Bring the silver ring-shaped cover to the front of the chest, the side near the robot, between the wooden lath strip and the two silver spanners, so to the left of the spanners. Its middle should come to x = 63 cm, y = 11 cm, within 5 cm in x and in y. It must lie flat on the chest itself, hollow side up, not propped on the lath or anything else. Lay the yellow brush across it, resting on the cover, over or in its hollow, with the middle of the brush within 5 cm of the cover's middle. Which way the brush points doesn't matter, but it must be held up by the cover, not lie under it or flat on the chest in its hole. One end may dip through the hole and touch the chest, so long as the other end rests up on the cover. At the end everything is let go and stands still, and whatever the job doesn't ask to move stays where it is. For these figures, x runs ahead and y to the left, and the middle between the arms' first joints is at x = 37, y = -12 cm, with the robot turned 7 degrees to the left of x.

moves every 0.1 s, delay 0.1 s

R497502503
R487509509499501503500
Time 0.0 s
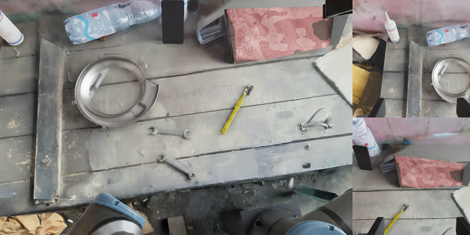C572 R569584320495588547599499513087 L412579294488587549599504516087

R473520519498501505500
R458533527497502509500
R446543533496502510500
R437553533495503512500
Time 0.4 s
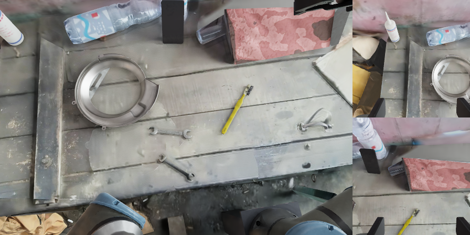C572 R558592327489589545599507511087 L412579294488587549599504516087

R430562530493503513500
R426570524492504515500
R424575516490504515500
R425578506489504515500
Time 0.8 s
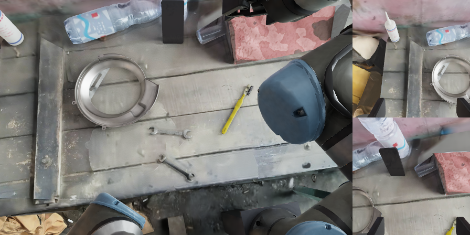C572 R532615337475589538597525505087 L412579294488587549599504516087

R429579495488503514500
R436577486488503513500
R443573478488503512500
R452566472487503510500
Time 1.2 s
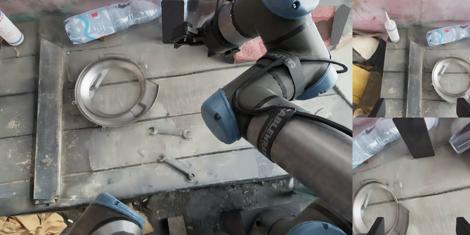C572 R507644335461588526591541496087 L412579294488587549599504516087

R461559469488503509500
R469549469489503507500
R477539472491502506500
R484528478493501504500
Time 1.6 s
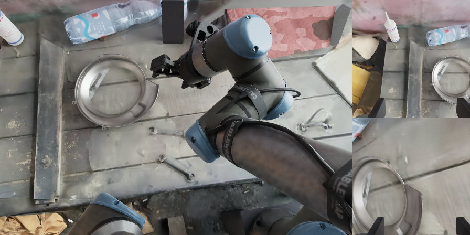C572 R492666323451586513585551485087 L412579294488587549599504516087

R491517486495500503500
R496508493
R499502498
hold
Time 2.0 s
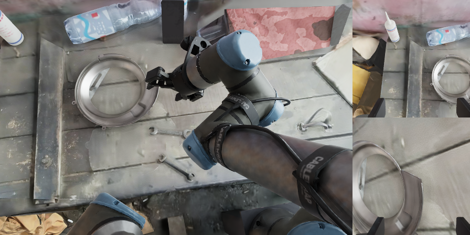C572 R489670320449585510584552483087 L412579294488587549599504516087

hold
hold
R499505501500501500460
R498510502500501500460
R496514502501500499460
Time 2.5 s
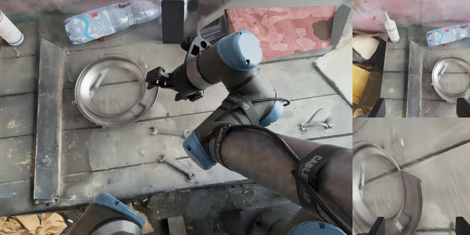C572 R489672320449585510584552482069 L412579294488587549599504516087

R495514501501500499461
R493514501500500500477
R493513501500500500483
R492513501
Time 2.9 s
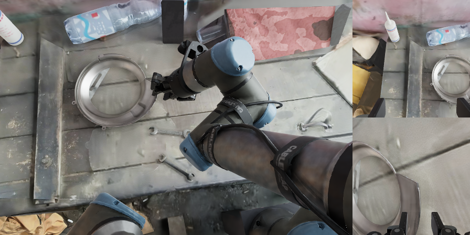C572 R488676321449586511584552483031 L412579294488587549599504516087

R492512501
R493511501
R494509501
R495505501500500500470
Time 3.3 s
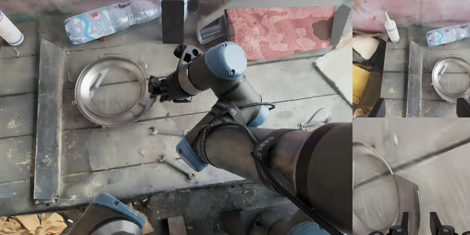C572 R485681321450586511584551483029 L412579294488587549599504516087

R496503501500500500470
R498501501500500500472
R499501501500500500488
hold
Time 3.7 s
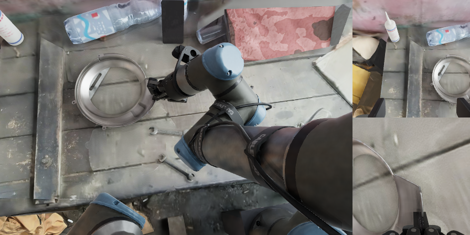C572 R484682321450586511584551483003 L412579294488587549599504516087

hold
R500496500
R500491500
R499477498
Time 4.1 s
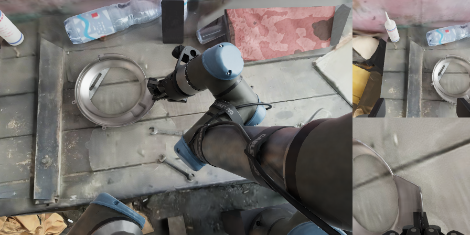C572 R485682321450586510584551483003 L412579294488587549599504516087

R498466496
R496461490
R496463486
R497477489
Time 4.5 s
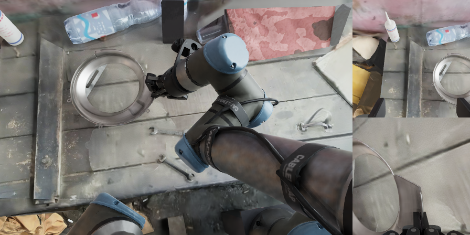C572 R484671319450586510584551483003 L412579294488587549599504516087

R499490495
hold
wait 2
R492504480500492500497
R480512436500476500497
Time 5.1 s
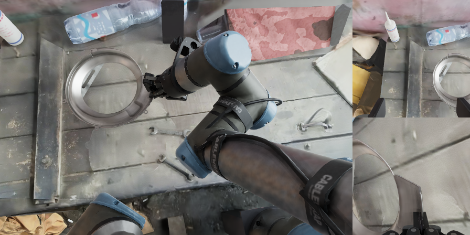C572 R483667316450586510584551483003 L412579294488587549599504516087

R474517397500462500497
R481514405500465501497
R492506450500481501497
R498501487500495501497
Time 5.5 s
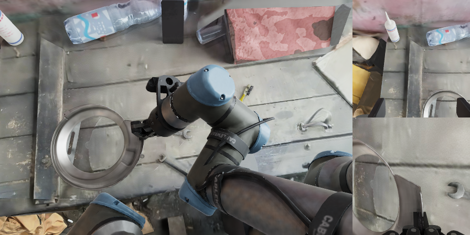C572 R476672285450586489584552518003 L412579294488587549599504516087

hold
hold
hold
hold
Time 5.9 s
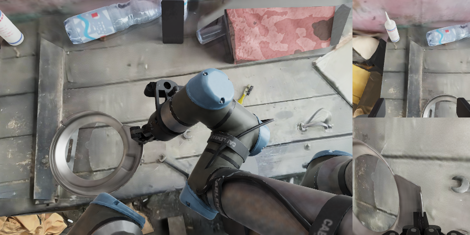C572 R476672285449586489584552518003 L412579294488587549599504516087

R500504500
R499510500
R500514500
R500515500
R500515500
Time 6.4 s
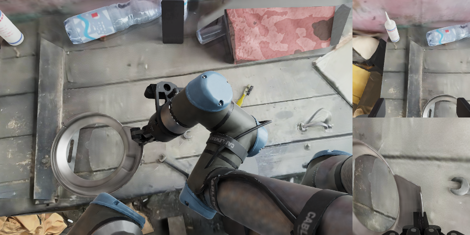C572 R476675285449585489584552518003 L412579294488587549599504516087

R500515500499499500497
R500513500
R500510500
R499506501500500500519
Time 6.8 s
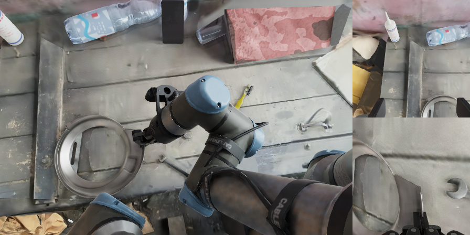C572 R476680285449585488583552518003 L412579294488587549599504516087

R500504501500500500519
R501502500500500500518
R501501500500500500506
R503496501
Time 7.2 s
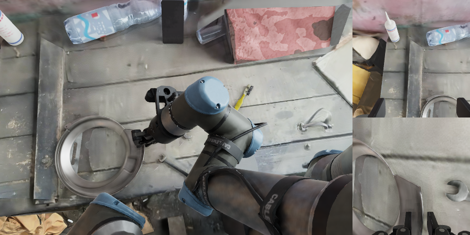C572 R476681285449585488583552518022 L412579294488587549599504516087

R505491502
R509481502
R510474503
R510469503501500500540
